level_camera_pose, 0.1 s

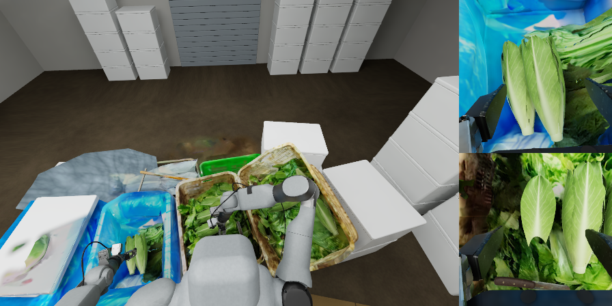R -95 1130 429, -26 96 -9, -36 -1 93, 87. L -580 1140 330, -12 82 56, 98 0 22, 79. Camera 1616, -1 73 68, 100 2 0
R476782357474596491464499593087 L355785332488582556598500522079

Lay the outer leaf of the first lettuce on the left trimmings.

R477783357474596490464500593087 L355785333488582556598499522079
